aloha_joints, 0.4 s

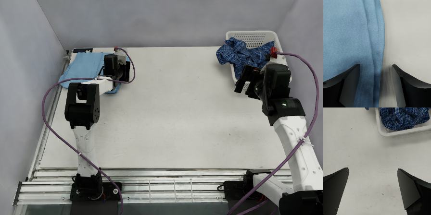R joints 3 60 61 -31 3 16, 327 -291 256, 86 -3 -50, -15 -97 -20, 84. L joints -6 129 85 10 0 7, 585 251 31, 83 -8 -55, -17 -98 -10, 55. Camera -172 13 943, 51 3 -86, 0 -100 -3
[-0.101, 2.244, 1.482, 0.181, 0.007, 0.125, 0.65, 0.052, 1.056, 1.069, -0.542, 0.060, 0.271, 1.00]

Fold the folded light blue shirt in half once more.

[-0.101, 2.242, 1.482, 0.174, 0.006, 0.124, 0.16, 0.052, 1.056, 1.069, -0.542, 0.060, 0.271, 1.00]
